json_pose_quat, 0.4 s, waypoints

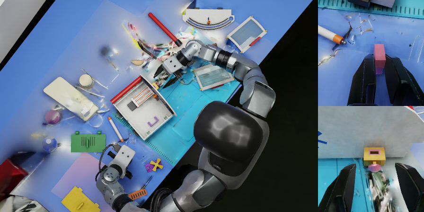R 290 -102 45, 27 83 -49, 95 -31 1, 44. L 239 179 20, -1 -61 -79, -100 2 -1, 11. Camera 130 154 1206, 10 -15 -98, -84 -55 0
{"right": {"position": [0.290, -0.102, 0.045], "rotation": [0.296, -0.697, -0.509, -0.411], "gripper": 0.044}, "left": {"position": [0.239, 0.179, 0.020], "rotation": [0.228, 0.662, -0.677, 0.228], "gripper": 0.011}}

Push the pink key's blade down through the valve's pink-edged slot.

{"right": {"position": [0.291, -0.102, 0.045], "rotation": [0.295, -0.697, -0.509, -0.410], "gripper": 0.045}, "left": {"position": [0.238, 0.189, 0.035], "rotation": [0.223, 0.671, -0.672, 0.220], "gripper": 0.000}}
